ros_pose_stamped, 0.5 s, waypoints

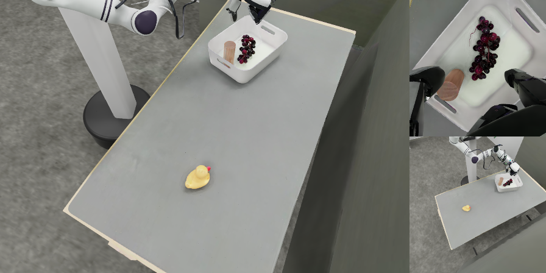R 594 -100 179, 9 15 -98, 85 -52 0, 74, tips 17 19 152, 18 118 159, -2 74 90, -21 74 81, -41 76 77. Camera 13 -780 816, 25 44 -86, 86 -50 0
pose: {position: {x: 0.5938, y: -0.0998, z: 0.1791}, orientation: {x: -0.869, y: -0.487, z: -0.077, w: 0.042}}
gripper: {position: 0.0737}
thumb: {thumb_x: 0.0174, thumb_y: 0.0191, thumb_z: 0.1519}
index: {index_x: 0.0176, index_y: 0.1183, index_z: 0.1585}
middle: {middle_x: -0.0022, middle_y: 0.0736, middle_z: 0.0895}
ring: {ring_x: -0.0213, ring_y: 0.0739, ring_z: 0.0808}
little: {little_x: -0.0406, little_y: 0.0758, little_z: 0.0765}

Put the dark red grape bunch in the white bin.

finished: true
